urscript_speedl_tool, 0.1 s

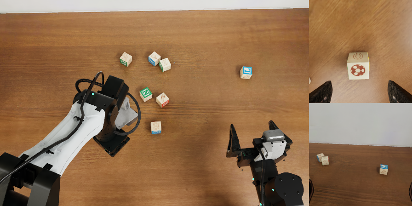R 265 705 234, -10 9 99, 99 -2 10, 100. L -107 821 228, -2 100 -2, 76 0 -65, 66. Camera 888, 3 92 39, 100 -3 0

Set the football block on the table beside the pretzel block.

speedl(in_tool([0.000, 0.000, 0.000, 0.00, 0.00, 0.00]), a=5) # right
rq_move(1) # right
speedl(in_tool([0.000, 0.000, 0.000, 0.00, 0.00, 0.00]), a=5) # left
rq_move(87) # left
